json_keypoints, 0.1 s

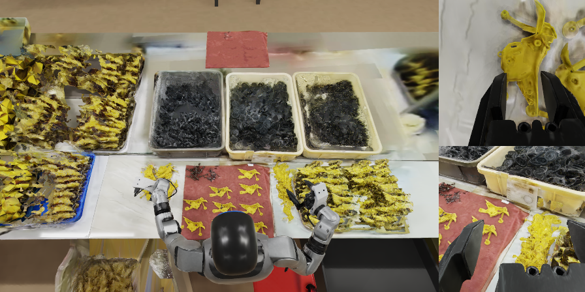R 242 -272 191, 87 40 -30, 39 -92 -8, 84. L 309 328 15, 8 39 -92, 97 -24 -2, 34. Camera -102 47 1148, 50 -3 -87, -7 -100 -1
{"right": {"points": [138.2, -320.4, 226.5, 221.8, -224.8, 195.2, 262.8, -320.1, 186.5]}, "left": {"points": [299.7, 280.8, 124.7, 335.5, 321.7, 14.3, 283.1, 334.8, 15.4]}}

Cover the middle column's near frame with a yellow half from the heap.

{"right": {"points": [138.3, -320.3, 226.6, 221.8, -224.7, 195.4, 262.9, -319.8, 186.7]}, "left": {"points": [299.1, 280.8, 137.1, 332.0, 322.2, 26.8, 285.9, 334.1, 27.8]}}
